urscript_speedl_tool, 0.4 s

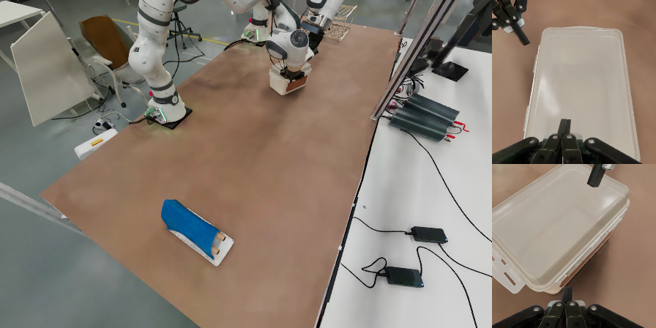R 233 652 1050, 12 83 54, 97 1 -23, 0. L 312 626 1206, -44 85 -30, -57 -1 82, 0. Camera 773, -2 81 59, 100 3 0

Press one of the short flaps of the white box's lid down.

speedl(in_tool([-0.013, -0.115, -0.033, -0.27, -0.03, 0.40]), a=5) # right
rq_move(254) # right
speedl(in_tool([0.000, 0.000, 0.000, 0.00, 0.00, 0.00]), a=5) # left
rq_move(255) # left
